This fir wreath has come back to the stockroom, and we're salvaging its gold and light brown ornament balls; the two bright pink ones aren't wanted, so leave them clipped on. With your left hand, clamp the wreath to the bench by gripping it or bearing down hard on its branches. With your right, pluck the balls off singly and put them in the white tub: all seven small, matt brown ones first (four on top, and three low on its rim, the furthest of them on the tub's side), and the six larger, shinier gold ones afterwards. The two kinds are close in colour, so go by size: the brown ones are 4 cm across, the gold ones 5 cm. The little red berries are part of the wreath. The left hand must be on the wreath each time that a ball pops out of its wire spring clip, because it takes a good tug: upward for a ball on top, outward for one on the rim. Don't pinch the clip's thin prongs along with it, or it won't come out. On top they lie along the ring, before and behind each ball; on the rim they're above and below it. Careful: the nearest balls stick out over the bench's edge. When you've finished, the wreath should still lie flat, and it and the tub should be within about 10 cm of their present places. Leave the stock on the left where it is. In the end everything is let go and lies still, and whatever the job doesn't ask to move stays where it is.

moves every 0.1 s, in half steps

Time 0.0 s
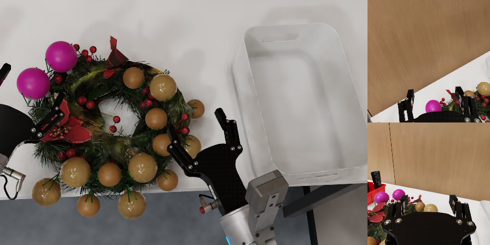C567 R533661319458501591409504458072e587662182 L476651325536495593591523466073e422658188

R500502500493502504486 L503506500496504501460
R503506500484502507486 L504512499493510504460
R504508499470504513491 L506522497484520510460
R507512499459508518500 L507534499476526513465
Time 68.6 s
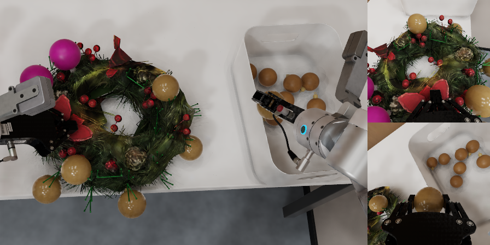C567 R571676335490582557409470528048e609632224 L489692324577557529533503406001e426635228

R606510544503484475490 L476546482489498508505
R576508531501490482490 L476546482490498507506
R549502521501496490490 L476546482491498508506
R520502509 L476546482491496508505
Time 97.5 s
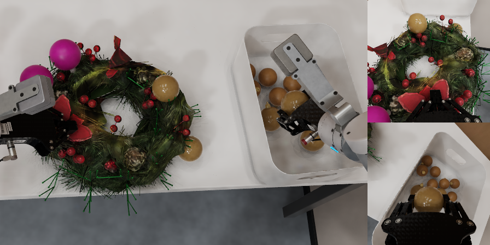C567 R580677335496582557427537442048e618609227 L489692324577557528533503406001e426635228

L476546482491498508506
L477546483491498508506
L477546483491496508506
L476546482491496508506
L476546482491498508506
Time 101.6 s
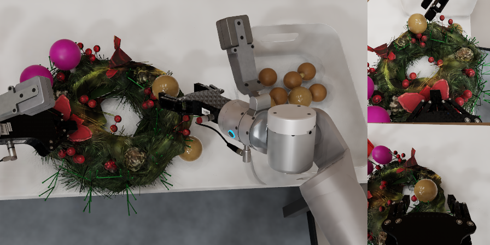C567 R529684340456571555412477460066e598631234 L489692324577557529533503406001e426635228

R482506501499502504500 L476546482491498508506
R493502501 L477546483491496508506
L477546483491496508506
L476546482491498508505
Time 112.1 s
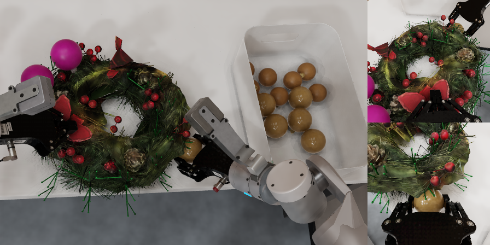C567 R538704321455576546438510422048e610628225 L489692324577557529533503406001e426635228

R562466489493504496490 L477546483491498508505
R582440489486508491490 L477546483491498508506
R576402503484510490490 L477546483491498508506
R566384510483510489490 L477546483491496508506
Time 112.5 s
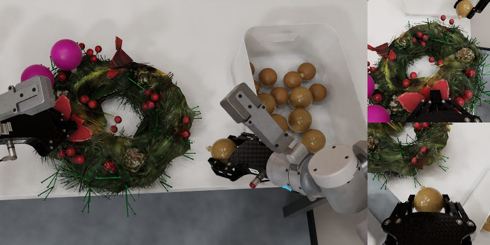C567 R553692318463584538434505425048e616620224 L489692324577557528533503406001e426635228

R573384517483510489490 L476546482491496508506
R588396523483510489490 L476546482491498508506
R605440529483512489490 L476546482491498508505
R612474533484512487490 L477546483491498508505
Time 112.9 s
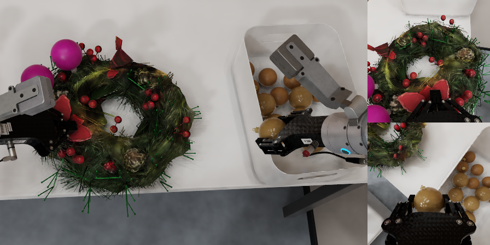C567 R571677322472592528430500429048e617610228 L489692324577557529533503406001e426635228

R585500523487510490490 L477546483491498508506
R551506517493506496490 L477546483491496508506
R521506507 L477546483491496508506
R508502503 L476546482491498508506
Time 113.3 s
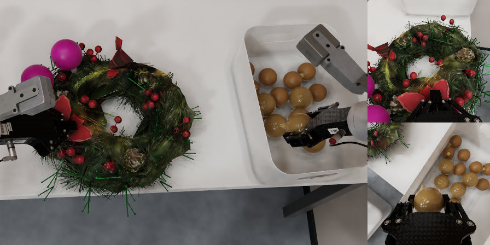C567 R580678324476594525427499431048e615607231 L489692324577557529533503406001e426635228

L476546482490498507506
L477546483491498508505
L477546483491496508505
L476546482491496508506
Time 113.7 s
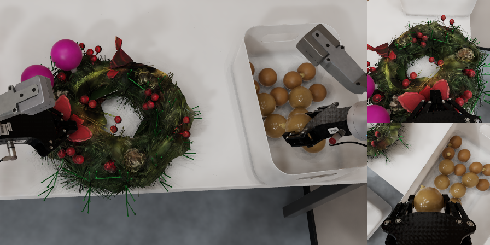C567 R580678324476594525427499431048e615607231 L489692324577557529533503406001e427635228

L476546482491496508506
L477546483490498507506
L476546482490498507506
L477546483491496508506
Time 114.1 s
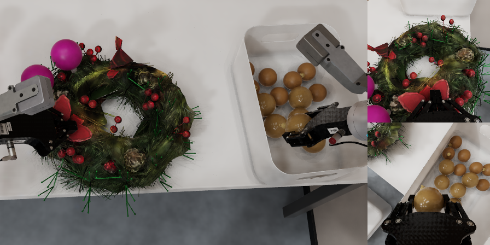C567 R580678324476594525427499431048e615607231 L489692324577557528532503405001e427635228

L477546483491496508506
L476546482491496508506
L476546482491498508506
L476546482491498508506
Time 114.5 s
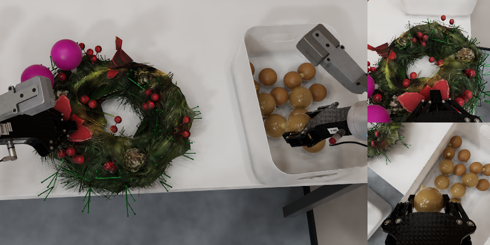C567 R580678324476594525427499431048e615607231 L489692324577557529533503406001e426635228

L477546483491498508506
R504524501 L477546483491496508506
R507548501 L477546483491496508506
R513586499 L476546482491498508506
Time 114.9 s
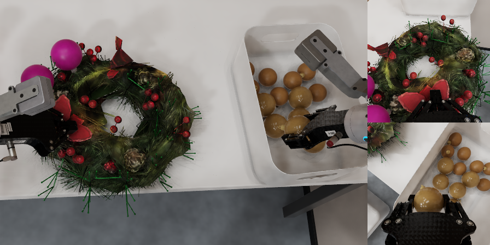C567 R582684325476594526428500431048e614609231 L489692324577557529533503406001e426635228

R514608500 L476546482490498507506
R516610496 L482540484490498507505
R513600496 L486534486491496508505
R508568497 L494520489491496508506
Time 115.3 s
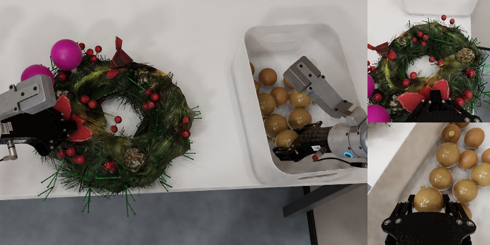C567 R585703326476594525428500431048e610616233 L489692324576558529534502406001e426635228

R504546496 L501508490493498507506
R501520499499500499514 L506488492494500506506
R500508497499500499513 L511470494496500504505
R497480500500502500510 L500442497499500501540
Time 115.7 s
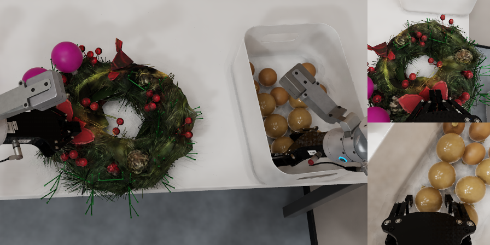C567 R585706325477594524427500431058e609617233 L490688322574562526534499406008e424634227

R497458500501504501500 L486420497501500499540
R500416503506506503500 L459418493503500500540
R501388501506510503500 L445424484501500501539
R487376499506510503513 L452446489500498500527
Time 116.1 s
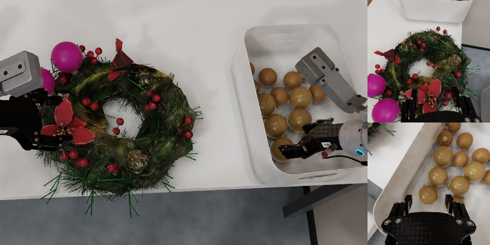C567 R585690325477593527423500436061e615613229 L483673320574562526534500406065e416632225

R470378493506510503513 L469466494501498499513e463478491
R439400476507510501509 L484486496e476482496
R417422462507510501500 L486498500
R405452450504506504500
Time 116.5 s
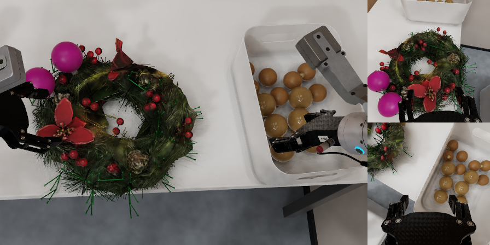C567 R572671320478592533418501443071e619610225 L481671319574561527534500406072e412629224

R410468452504506504500
R442482465
R460486477501502499500
R483494489
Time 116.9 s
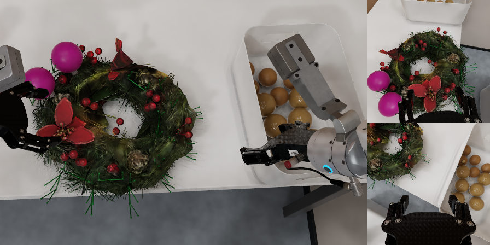C567 R561667314478591535416501446071e620609224 L481670319574561527534500406072e412629224

R494500494
hold
hold
hold
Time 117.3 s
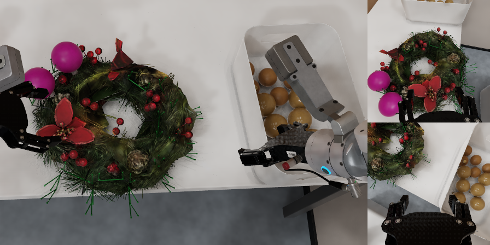C567 R560667313478591535416501446071e620609224 L480670319574561527534500406072e412629224

hold
hold
hold
hold
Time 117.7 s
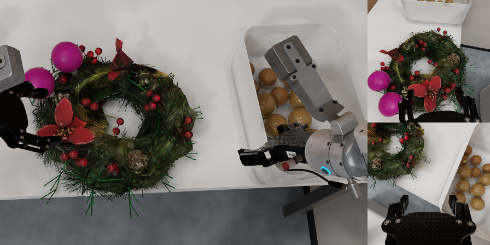C567 R560667313478591535416501445071e620609224 L480670319574561527534500406072e412629224

hold
hold
hold
hold
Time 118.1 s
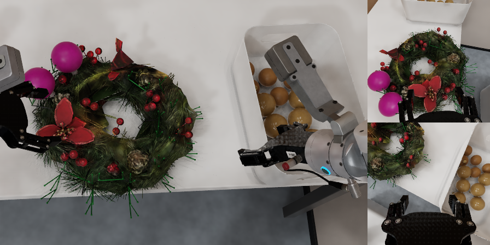C567 R560667313478591535416501445071e620609224 L480670319574561527534500406072e412629224

done
